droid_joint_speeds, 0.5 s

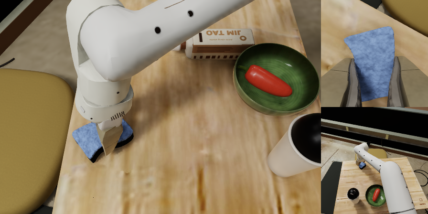R joints 8 75 69 32 -64 77 11, 798 100 29, 23 12 -97, 48 -88 1, 65. Camera 661 308 559, 2 -47 -88, -100 -6 0

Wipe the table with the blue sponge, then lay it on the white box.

[-0.10, -0.01, 0.01, 0.08, 0.00, -0.02, -0.02, 0.48]
